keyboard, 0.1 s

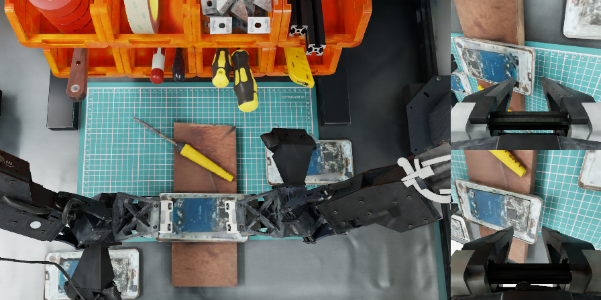R 61 630 3, -42 91 -3, 91 42 7, 38. L -101 638 2, 43 90 -1, -90 43 0, 38. Camera 689, 3 98 18, 100 -3 0

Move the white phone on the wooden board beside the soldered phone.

R> a1 f2 z2 L> d1 f2
